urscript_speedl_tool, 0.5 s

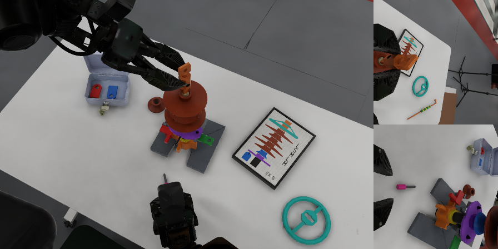R -43 893 251, -15 71 68, 98 0 22, 39. L -8 614 422, 81 56 -16, -19 1 -98, 24. Camera 954, 0 89 46, 100 0 0

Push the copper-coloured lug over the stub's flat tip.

speedl(in_tool([0.000, 0.000, 0.000, 0.00, 0.00, 0.00]), a=5) # right
rq_move(152) # right
speedl(in_tool([-0.021, 0.001, 0.015, 0.00, 0.00, 0.00]), a=5) # left
rq_move(225) # left
